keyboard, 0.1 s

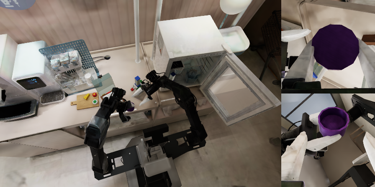R -25 914 386, -79 26 -55, 51 79 -35, 81. L -72 925 338, 44 87 23, -86 48 -17, 61. Camera 1136, 0 90 43, 100 0 0

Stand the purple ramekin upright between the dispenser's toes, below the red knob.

R> f1 w1 L> x13
